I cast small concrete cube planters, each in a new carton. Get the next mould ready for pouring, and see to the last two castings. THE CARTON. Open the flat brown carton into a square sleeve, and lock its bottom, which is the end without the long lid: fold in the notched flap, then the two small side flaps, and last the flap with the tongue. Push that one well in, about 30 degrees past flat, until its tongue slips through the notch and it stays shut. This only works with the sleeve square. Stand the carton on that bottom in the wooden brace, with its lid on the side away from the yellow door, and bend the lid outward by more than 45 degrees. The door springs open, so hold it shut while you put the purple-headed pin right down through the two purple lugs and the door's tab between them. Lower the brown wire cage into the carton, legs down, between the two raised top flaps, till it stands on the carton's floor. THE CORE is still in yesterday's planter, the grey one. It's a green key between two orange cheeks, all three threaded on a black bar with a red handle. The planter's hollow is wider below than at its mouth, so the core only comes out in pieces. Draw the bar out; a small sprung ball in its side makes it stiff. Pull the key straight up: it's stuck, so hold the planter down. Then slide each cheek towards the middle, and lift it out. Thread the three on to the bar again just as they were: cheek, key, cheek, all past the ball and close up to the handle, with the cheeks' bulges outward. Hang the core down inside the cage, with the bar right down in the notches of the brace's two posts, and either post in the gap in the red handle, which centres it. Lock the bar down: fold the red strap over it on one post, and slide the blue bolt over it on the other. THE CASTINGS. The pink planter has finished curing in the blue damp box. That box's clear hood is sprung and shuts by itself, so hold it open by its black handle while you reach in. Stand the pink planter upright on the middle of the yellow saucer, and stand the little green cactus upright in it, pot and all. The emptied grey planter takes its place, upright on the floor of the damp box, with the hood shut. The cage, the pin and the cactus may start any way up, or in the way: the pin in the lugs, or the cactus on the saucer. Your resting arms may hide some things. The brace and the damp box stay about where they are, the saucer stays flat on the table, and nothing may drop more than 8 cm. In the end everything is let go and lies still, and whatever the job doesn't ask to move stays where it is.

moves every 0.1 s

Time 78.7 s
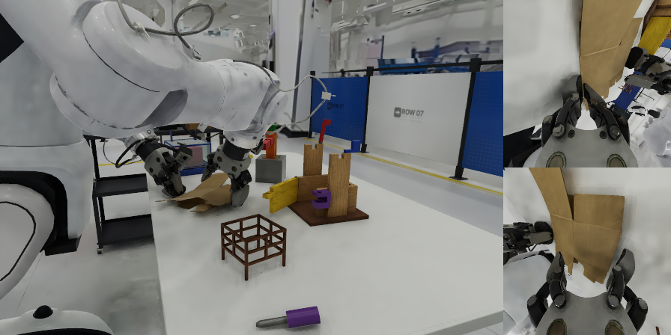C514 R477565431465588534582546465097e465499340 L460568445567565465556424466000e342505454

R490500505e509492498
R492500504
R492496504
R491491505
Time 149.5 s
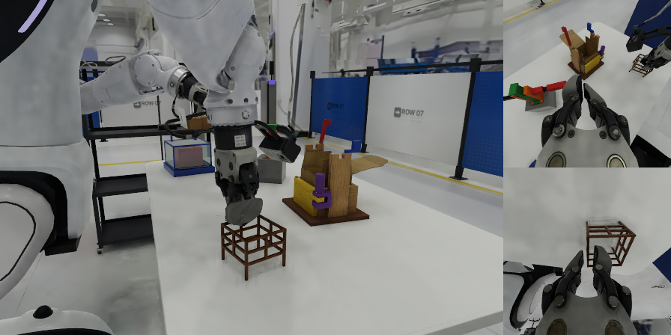C514 R493558371505600495556494418010e472455306 L495516442580537453449501414000e368511492

R499501500500500500482
hold
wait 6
R500485500
R500469501
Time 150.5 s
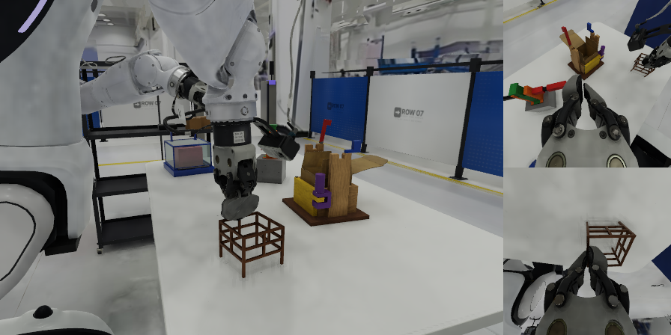C514 R492555371504600495556494418002e472454306 L495516442580537453449501414000e368511492

R506462510501493499499
R511463519501486499499
R517468531500476499499
R523472541500468498499
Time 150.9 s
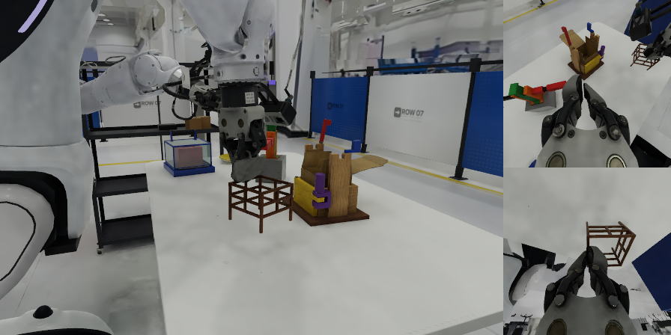C514 R495543377504600496572494430002e474449308 L495516442580537453449501414000e368511492

R526474544500466498499
R527475543500466498499
R527475543500467498499e519492534
R526474542499467498499
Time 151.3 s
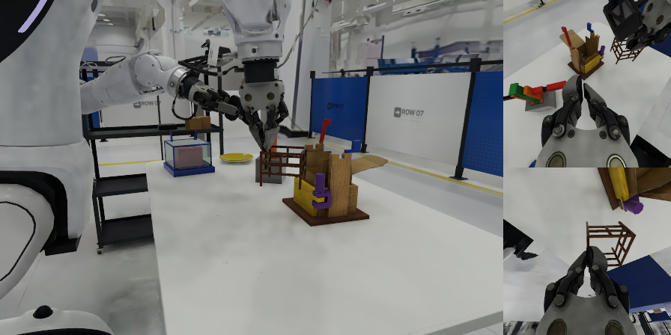C514 R506533395507600498598493481002e484445323 L495516442580537453449501414000e368511492

R526474543499467498499
R526474543500467498499
R527479536500473500499
R526484529501479502499
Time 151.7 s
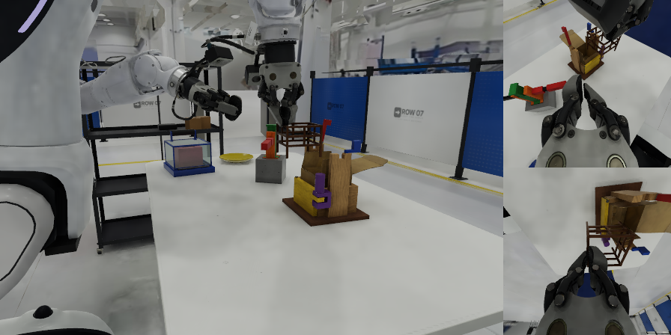C514 R515525409507600501597493521002e489442336 L495516442580537453449501414000e368511492

R529492519499490501499
R532497512498499499499e504491529
R532501509496501498499e502492530
R534501506495501497499
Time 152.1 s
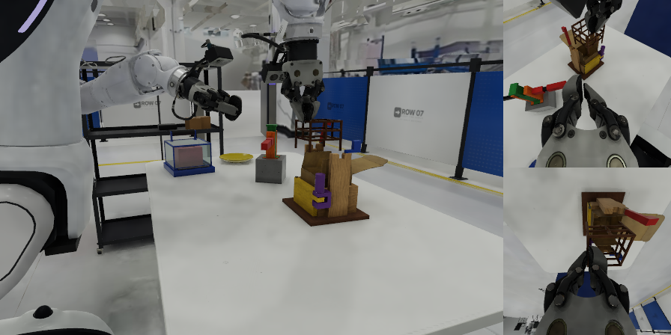C514 R528523416507600498595494530002e491439349 L495516442580537453449501414000e368511492

R520500503
R508500499
R501500498
hold
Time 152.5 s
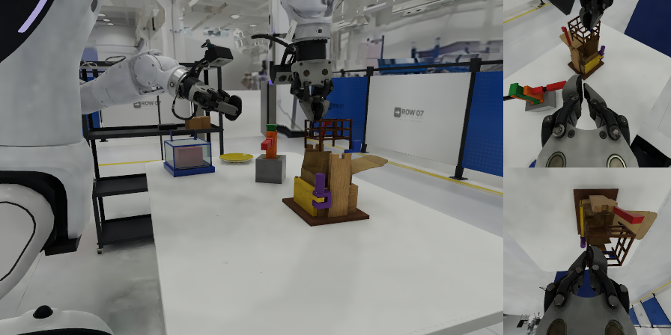C514 R531523416508600496595493529002e491440352 L495516442580537453449501414000e368511492

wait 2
R500503501503499502499
R500507503507498503499
R502509501506499502499
R501510500503500501499
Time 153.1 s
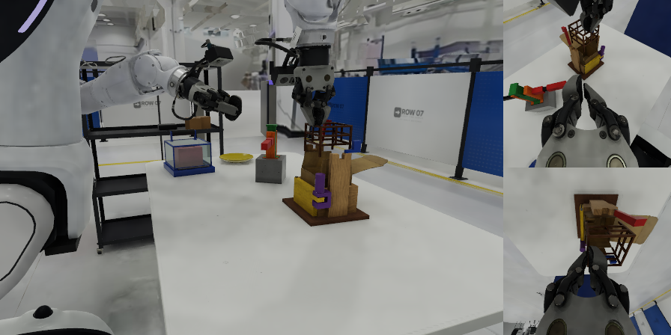C514 R532526417506600503595494531002e491442350 L495516442580537453449501414000e368511492

R499510501
R500510500502500501499
R501505500
R501505499
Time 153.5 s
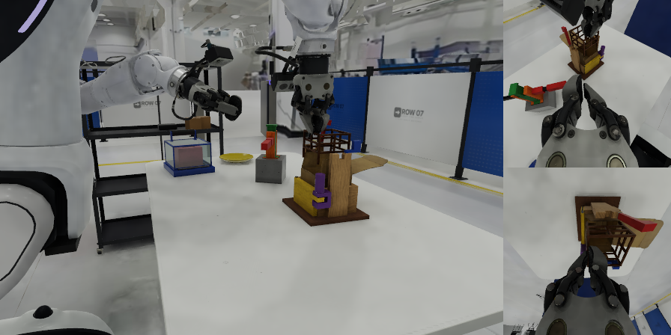C514 R531530417505600504595494531002e491444350 L495516442580537453449501414000e368511492

R502505500
R501506499
R501506499
R501507499
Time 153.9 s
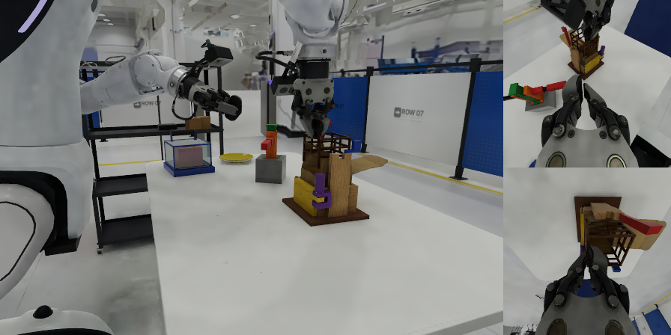C514 R531532416505600505595494531002e491445350 L495516442580537453449501414000e368511492

R501507499
R501504499
hold
hold
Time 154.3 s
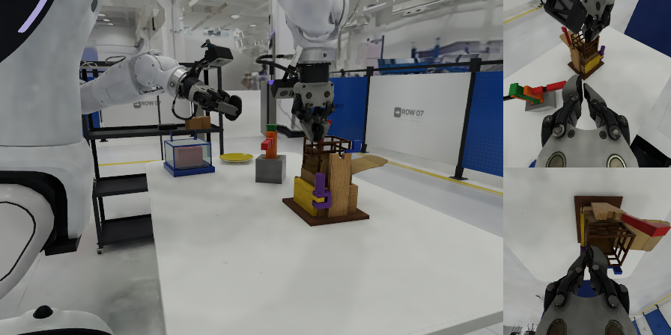C514 R531534416505600505595494531002e491446350 L495516442580537453449501414000e368511492

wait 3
R500503500
R500505500499501500499
R499507500
R499508500
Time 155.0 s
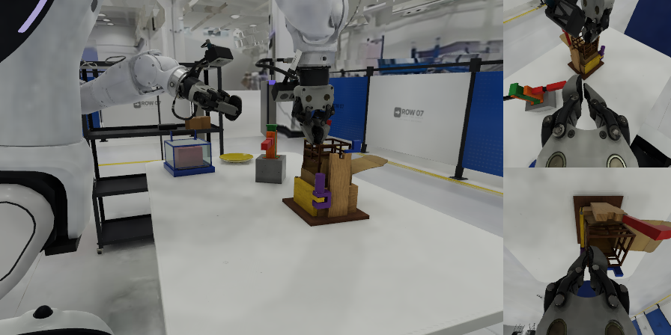C514 R532536416505600504595494530002e491447350 L495516442580537453449501414000e368511492

R500509500
R500509500
R500512500
R500515500
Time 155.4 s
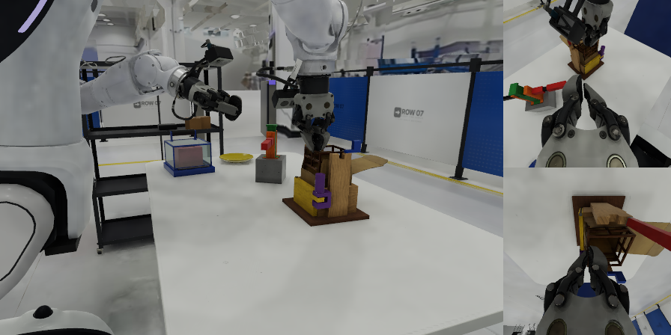C514 R532540416505600504595494530002e491449351 L495516442580537453449501414000e368511492

R499517500
R499515500
R499512499
R500510500
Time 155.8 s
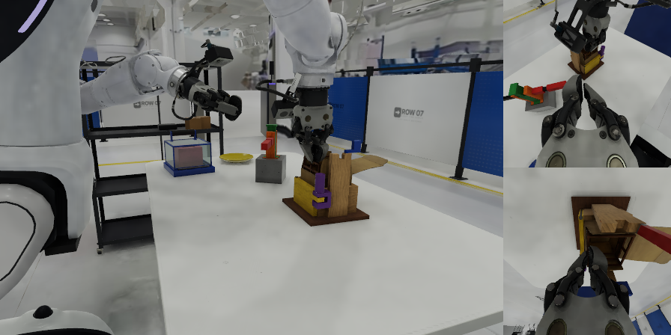C514 R532545416505600504595494530002e491452352 L495516442580537453449501414000e368511492

R500508500
R499508500
R500508500
R500508500
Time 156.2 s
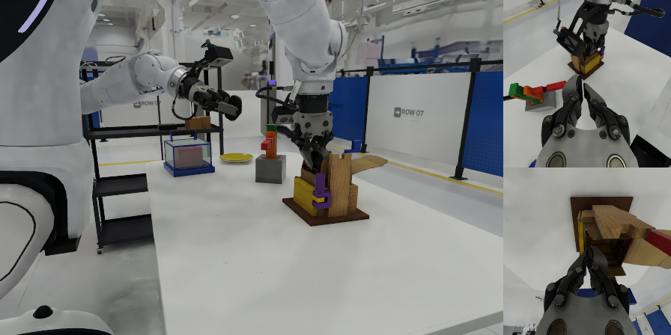C514 R532548416505600504595494530002e491453353 L495516442580537453449501414000e368511492

R500506500
R499503500
hold
hold
hold
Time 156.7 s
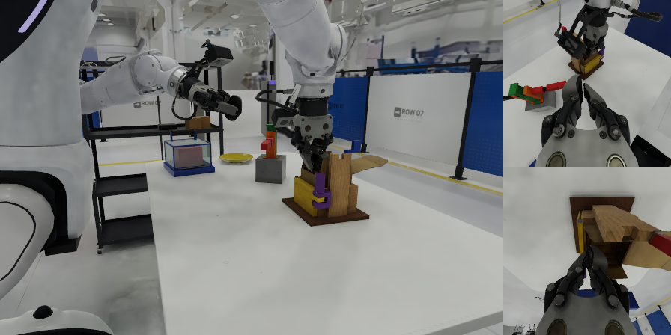C514 R532549416505600504595494530002e491454354 L495516442580537453449501414000e368511492

R499500500500500500515
R499500500500500500515
R500500500500500500511
hold
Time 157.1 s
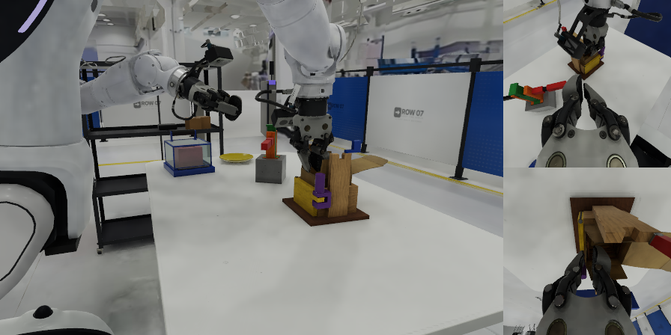C514 R531549416505600504595494530015e491454353 L495516442580537453449501414000e368511492

hold
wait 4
R500491500
R500482500
R501475500
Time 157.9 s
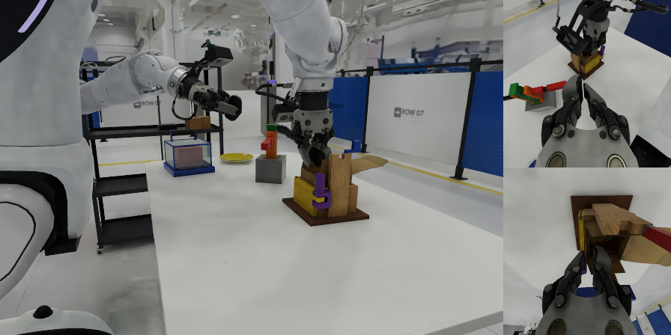C514 R531545416505600503595494529015e491452353 L495516442580537453449501414000e368511492

R500475502
R500475502
R500475502
R500484501
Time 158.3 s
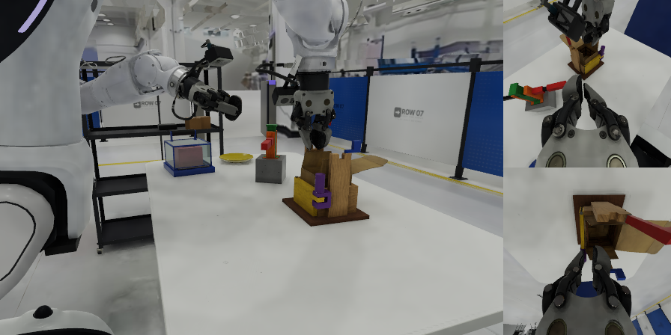C514 R532537416505600504595494529015e491447350 L495516442580537453449501414000e368511492

R500494501
hold
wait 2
R490497507511513501500 L511502518505497514514
R481496513522527501500 L521504537509494527510
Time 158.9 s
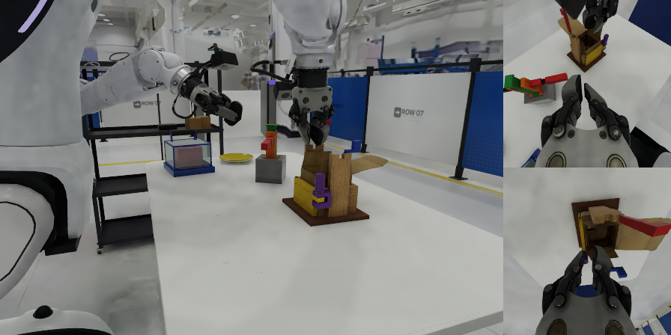C514 R530535418507599514599491515015e490448345 L496521447573552457451497413006e375511493

R475496514526532501506 L533491547511492528518
R471496515526531501506 L535489546511493528510
R471496515526531501506 L535489545511493529517
R471497515526531501500e481529461 L535489546512493529512e587410568
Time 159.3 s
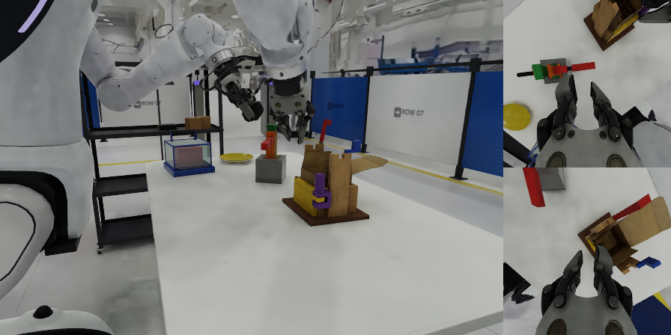C514 R521534426522587543593495464022e485454326 L506523462545585471462488408026e407500500

R470497515527530501500e480534468 L535490555515493529517e580384562
R470496515527531502500 L535492568517491533511e578374529
R471498514526531502506 L528488556514492522507e554406510
R471499514526531501506 L521481539509494508500e529440503
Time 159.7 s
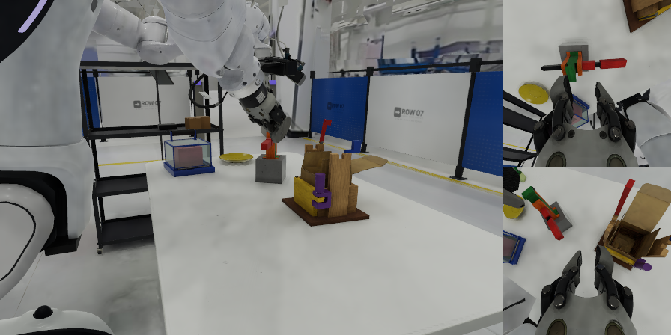C514 R513531433547566558566516427027e476469318 L514525477515598486472490405039e429468512

R473504513527530503506 L513482516505497499500
R474507513528529504500 L503495502
R480511510532523508505
R483513510536517510500 Le501485504
